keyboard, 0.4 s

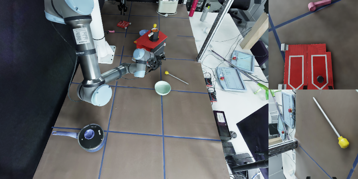R 247 851 888, 69 59 42, -63 78 -5, 39. L -132 915 1753, -8 96 -26, -86 7 50, 36. Camera 1024, 1 82 57, 100 -1 0

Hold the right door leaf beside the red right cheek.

R> x1 L> a2 f2 w3 x1
